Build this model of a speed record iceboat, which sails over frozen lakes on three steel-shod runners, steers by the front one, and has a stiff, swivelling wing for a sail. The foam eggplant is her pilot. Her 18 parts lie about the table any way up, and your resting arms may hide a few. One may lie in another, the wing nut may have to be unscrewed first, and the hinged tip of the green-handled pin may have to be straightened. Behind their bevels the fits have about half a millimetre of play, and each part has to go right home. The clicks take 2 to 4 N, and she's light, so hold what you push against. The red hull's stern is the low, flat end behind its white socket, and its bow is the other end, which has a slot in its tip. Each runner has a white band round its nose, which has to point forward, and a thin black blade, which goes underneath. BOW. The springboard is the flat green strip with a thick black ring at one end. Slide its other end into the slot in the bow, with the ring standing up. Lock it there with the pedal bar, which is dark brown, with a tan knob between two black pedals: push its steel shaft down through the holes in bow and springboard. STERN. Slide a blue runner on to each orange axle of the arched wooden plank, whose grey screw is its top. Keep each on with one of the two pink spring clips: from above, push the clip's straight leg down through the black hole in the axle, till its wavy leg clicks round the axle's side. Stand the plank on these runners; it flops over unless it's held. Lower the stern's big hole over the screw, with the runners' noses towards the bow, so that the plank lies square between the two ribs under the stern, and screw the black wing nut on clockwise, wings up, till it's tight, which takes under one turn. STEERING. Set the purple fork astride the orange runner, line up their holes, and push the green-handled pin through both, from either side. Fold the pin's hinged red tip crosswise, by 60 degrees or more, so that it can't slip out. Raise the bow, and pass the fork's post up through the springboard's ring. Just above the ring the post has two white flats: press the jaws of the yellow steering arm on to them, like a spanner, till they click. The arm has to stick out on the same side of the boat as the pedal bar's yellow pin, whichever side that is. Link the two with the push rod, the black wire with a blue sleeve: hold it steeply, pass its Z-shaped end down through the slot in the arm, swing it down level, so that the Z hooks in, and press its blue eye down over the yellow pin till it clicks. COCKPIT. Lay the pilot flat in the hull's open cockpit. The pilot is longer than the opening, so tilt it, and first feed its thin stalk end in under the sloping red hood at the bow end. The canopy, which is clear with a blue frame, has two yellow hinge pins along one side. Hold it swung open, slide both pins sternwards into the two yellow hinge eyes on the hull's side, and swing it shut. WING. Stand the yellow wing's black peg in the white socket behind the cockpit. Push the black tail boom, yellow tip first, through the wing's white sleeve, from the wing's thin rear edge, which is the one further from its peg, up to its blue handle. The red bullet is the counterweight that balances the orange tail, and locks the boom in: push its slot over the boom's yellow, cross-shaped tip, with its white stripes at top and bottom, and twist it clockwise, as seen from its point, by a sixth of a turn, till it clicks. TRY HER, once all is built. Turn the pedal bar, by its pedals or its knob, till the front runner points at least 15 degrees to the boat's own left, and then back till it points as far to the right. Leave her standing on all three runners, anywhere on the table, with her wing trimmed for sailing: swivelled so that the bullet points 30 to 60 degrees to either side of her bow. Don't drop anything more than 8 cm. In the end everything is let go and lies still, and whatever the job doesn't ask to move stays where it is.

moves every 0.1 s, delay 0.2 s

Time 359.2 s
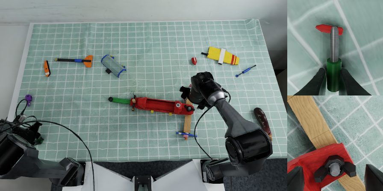C569 R555708320508600499580492441059 L380729280514599496543497590012

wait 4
L500496500
L500492500
L500489500
L499486501
L498487501
L497490502
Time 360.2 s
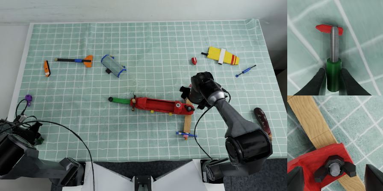C569 R555708320508600499580492441059 L380729280515599496543497590012

L496492502
L496493502
L496493502
L496493503
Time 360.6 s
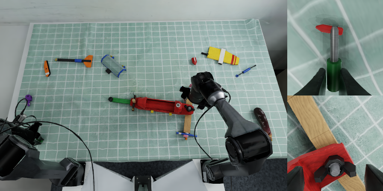C569 R555708320508600499580492441059 L381727280516599496543497590012

L497495502
L498497501
hold
hold
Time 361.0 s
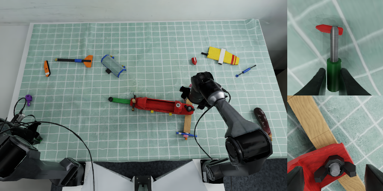C569 R555708320508600499580492441059 L380726281515599496543497590012

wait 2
L509496509
L517492519500501501490
L527491525500502501490
L531491527
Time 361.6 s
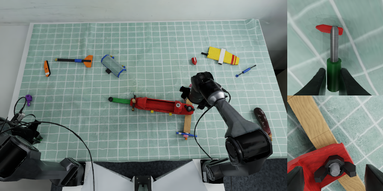C569 R555708320508600499580492441059 L381725282514599496543497590012

L534492526500501501490
L526495518
L528496516500500500490
L533496516500501500490
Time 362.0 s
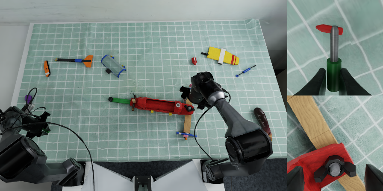C569 R555708320508600499580492441059 L391722292511599495547499588012

L539496518
L531498512
L533499508500500499490
L538499508
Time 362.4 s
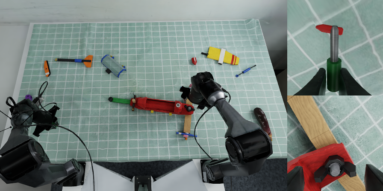C569 R555708320508600499580492441059 L401720298510599496549499587012

L544500508500501499490
L534501504
L534502501
L538502499499500499490
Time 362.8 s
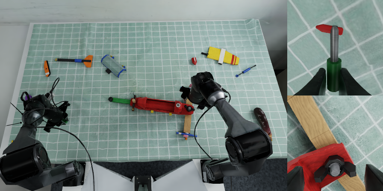C569 R555708320508600499580492441059 L411719301509600496550499586012

L544502499
L534502498499500498490
L534503495
L537504492500501498490
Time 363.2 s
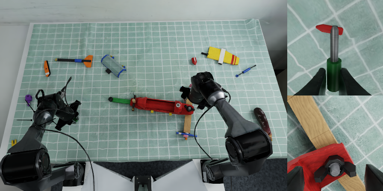C569 R555708320508600499580492441059 L423718302509600496552499586012

L543504490
L533504492
L532504490500500499490
L535505487
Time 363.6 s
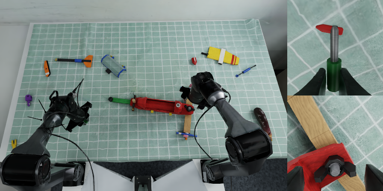C569 R555708320508600499580492441059 L435718300510599495554499584012

L540506483499501499490
L530505486
L528506483
L531507479499500498490
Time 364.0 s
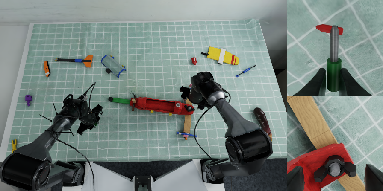C569 R555708320508600499580492441059 L448719296509599495556499583012

L535508475
L526507481
L522510481499499499490
L519512481
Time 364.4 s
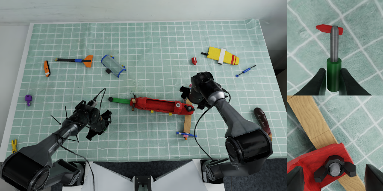C569 R555708320508600499580492441059 L456720291510599494557499582012

L518513481499500499490
L515513483
L511511486
L506514490
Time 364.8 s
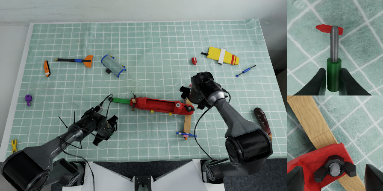C569 R555708320508600499580492441059 L463722286511599495557498582012

L502515493
L500516494497500500490
L500516495
L499514495
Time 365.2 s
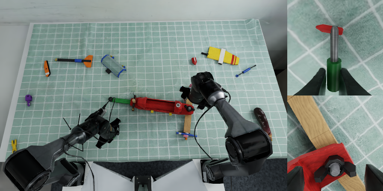C569 R555708320508600499580492441059 L465724284512599495557498582012

L499514496
L498514496
L498511496
L498509496
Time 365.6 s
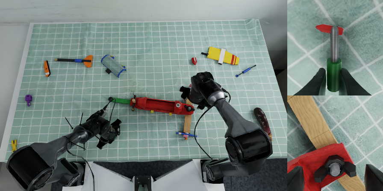C569 R555708320508600499580492441059 L466727283512599494557498582012

L498507496
L497507496
L497507496
L497507496
L498505497
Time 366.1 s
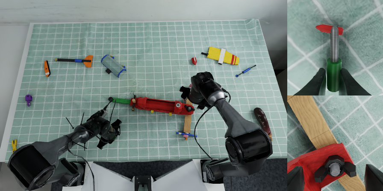C569 R555708320508600499580492441059 L466728283512599494557498582012

L499503498
hold
hold
L500500500500500501517
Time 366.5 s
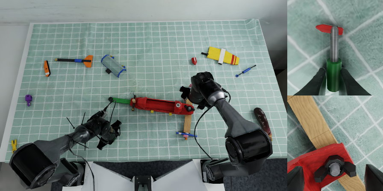C569 R555708320508600499580492441059 L465729282512599493557499582012

L500500500500500501517
L500500500500500500512
hold
hold
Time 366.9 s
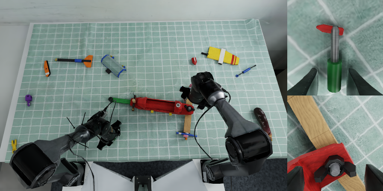C569 R555708320508600499580492441059 L465729282512599492557500582027

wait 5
L499495500
L499490500
L497479506502500500500
L494470511503499500500
L488475524507499501500
L482484533510499501500
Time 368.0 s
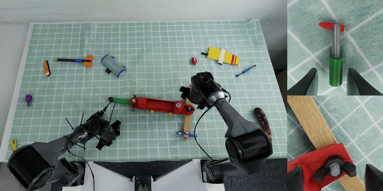C569 R555708320508600499580492441059 L465726282512599493558499582028

L480492537511499502500
L478494539512500502507
L477495541514501502507
L475495543514501502500
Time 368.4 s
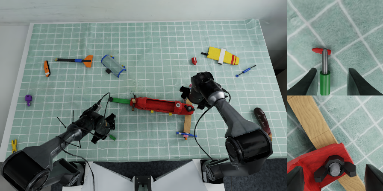C569 R555708320508600499580492441059 L458722292509600502556493583031

L483496531511501502500
L481496529510501503500
L476497531510502504500
L470497535512501505500
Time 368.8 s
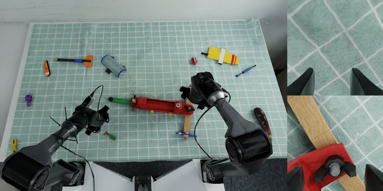C569 R555708320508600499580492441059 L451722302506599514557485581034

L479498526509502503500
L477498525509502504500
L471499525509502505500
L465499528510502507500
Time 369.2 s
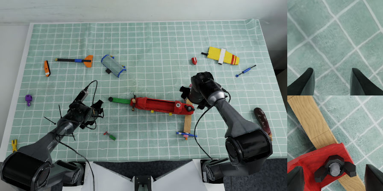C569 R555708320508600499580492441059 L443721310503597523558479579034

L474499520507502505500
L473499518507503506500
L468499519508503507500
L462499522509503508500
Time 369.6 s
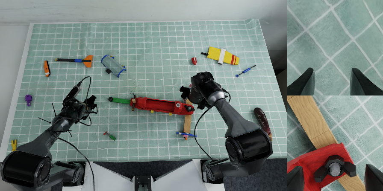C569 R555708320508600499580492441059 L433721318498594533560475576034

L473499516506503506500
L472498514506504506500
L466498514507504507500
L459498517508504509500
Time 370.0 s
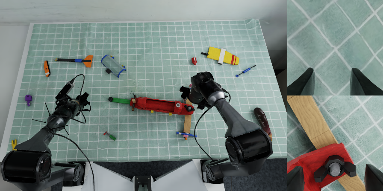C569 R555708320508600499580492441059 L424721323492592540563474573034

L471499512506504507500
L471498511506505508500
L466498510506505509500
L458497511507506510500
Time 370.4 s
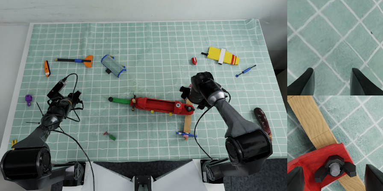C569 R555708320508600499580492441059 L413720327487588546568474569034

L470498508506505507500
L470498506506506508500
L466498504506506509500
L458497504506508511500
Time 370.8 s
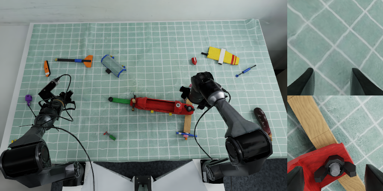C569 R555708320508600499580492441059 L401720330482583553573476564034

L470497503505506508500
L471498501505507509500
L467499499505509510500
L461499497506509511500
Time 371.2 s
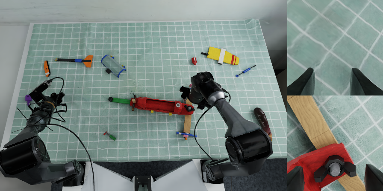C569 R555708320508600499580492441059 L389719330477577559580480557034

L459499494507511511500
L460499492507513512500
L467499492507512511500
L470500490508512511500
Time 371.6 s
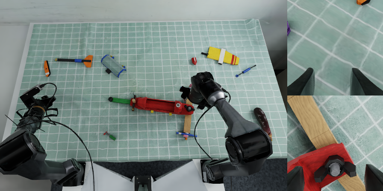C569 R555708320508600499580492441059 L375720328474570566587487548034

L471500490509512511500
L475500490508511510500
L478501494508509509500
L480500499507508507500
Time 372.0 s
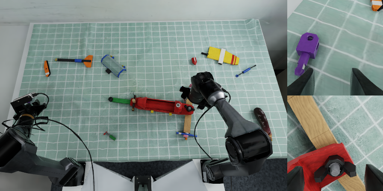C569 R555708320508600499580492441059 L366721324476563574593492537034

L481499502507507507500
L483497503507505506500
L486497502506504506500
L490496502504503504500
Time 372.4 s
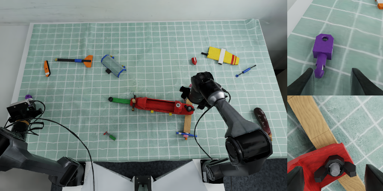C569 R555708320508600499580492441059 L360723323478556580596496528034

L492497505503502503500
L492498507503501502500
L492499509503501502500
L492499509503500502500
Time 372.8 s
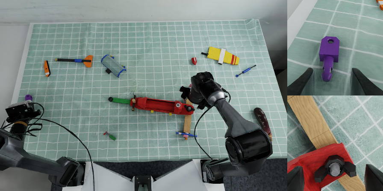C569 R555708320508600499580492441059 L358724323479554581597498526034

L492497507503500502500
L494496506502500502500
L495495505
L496495504
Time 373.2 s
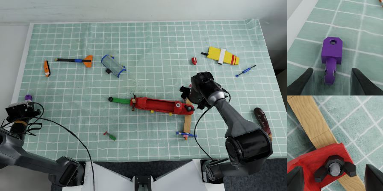C569 R555708320508600499580492441059 L357725324479554582597498526034

L496495503
L496495503
L496496503
L497497502
L499498501
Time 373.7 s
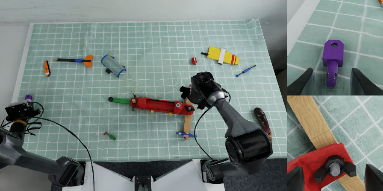C569 R555708320508600499580492441059 L356725325479553582597499526034

hold
hold
hold
L500502504500501500500
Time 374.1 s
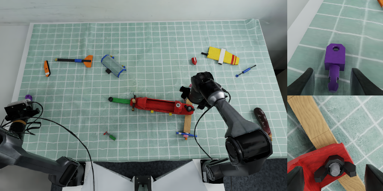C569 R555708320508600499580492441059 L356724325478552583597499526034

L499504507500503500500
L498506512500505500500
L497506513500505500500
L499506513500506499500
L501504509500504499500
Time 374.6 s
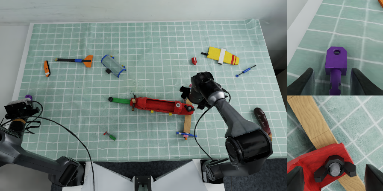C569 R555708320508600499580492441059 L355725328480552583597500523034

L501504507
L501504507
L501505508
L500504506
